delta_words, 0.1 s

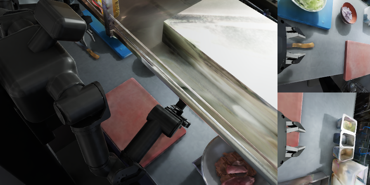R 218 1100 600, 48 81 35, 67 -8 -74, 50. L -294 1067 1107, 32 89 -33, -72 1 -69, 52. Camera 1171, 0 82 57, 100 0 0

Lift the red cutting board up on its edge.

R left 5 up 4 near 5 tipnear 1 ccw 1 tipright 2 open 1 L right 3 up 1 near 8 tipaway 1 tipright 2 open 1
